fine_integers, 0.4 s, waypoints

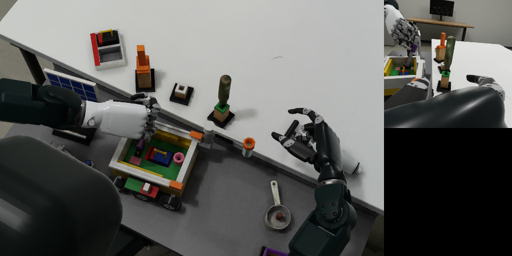R 569 -135 155, 13 99 -11, 99 -12 12, 53, tips -23 90 170, -28 164 191, -35 84 132, -58 91 125, -76 101 110. L 464 149 94, 46 -6 -88, 1 -100 7, 28, tips 35 82 176, 43 148 193, 45 88 133, 67 94 123, 84 103 107. Camera 14 -225 1214, 38 21 -90, 49 -87 0
56924,-13508,15469,-13315,-13202,-13289,5337,-2330,8988,16952,-2760,16364,19116,-3512,8383,13226,-5782,9122,12479,-7592,10060,11005,46361,14928,9352,29887,451,7325,2774,3496,8181,17597,4295,14752,19270,4500,8760,13292,6710,9421,12270,8438,10309,10709

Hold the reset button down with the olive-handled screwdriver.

58625,-2653,15277,-12875,-11140,-13593,5181,-2339,9038,16937,-2771,16328,19126,-3512,8382,13226,-5782,9122,12479,-7590,10060,11001,46135,14892,8578,29955,456,7121,2605,3497,8184,17597,4297,14735,19270,4495,8760,13283,6710,9421,12269,8437,10309,10709
